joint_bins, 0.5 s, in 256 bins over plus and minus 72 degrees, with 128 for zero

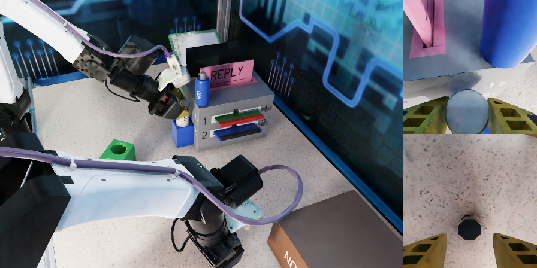R joints 12 97 63 -41 0 0, 343 -231 53, 24 5 -97, 22 -98 0, 41. L joints -26 93 52 4 -10 -7, 415 130 120, 78 -20 -59, -25 -97 0, 33. Camera 160 -514 658, 32 67 -67, 91 -41 3

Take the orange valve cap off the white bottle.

128 128 128 128 128 128 116 128 124 138 115 128 128 0
